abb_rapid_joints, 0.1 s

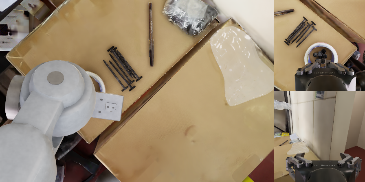R joints -105 57 71 134 42 -33 -22, 420 -342 180, 93 26 -28, 27 -96 1, 102. L joints 130 68 -55 -74 -57 13 56, 560 230 36, 0 0 -100, -99 14 1, 14. Camera 593 151 720, -3 -7 -100, 2 -100 7
T_ROB_R: MoveAbsJ [-105.0,57.3,71.0,133.6,42.1,-33.3,-22.5], vmax, fine, tool0;
T_ROB_R: g_MoveTo 101.8;
T_ROB_L: MoveAbsJ [129.5,67.5,-55.2,-74.2,-56.5,12.9,55.5], vmax, fine, tool0;
T_ROB_L: g_MoveTo 13.5;

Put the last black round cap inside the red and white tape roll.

T_ROB_L: MoveAbsJ [130.4,67.4,-55.3,-73.8,-56.4,12.5,54.8], vmax, fine, tool0;
T_ROB_L: g_MoveTo 0.0;
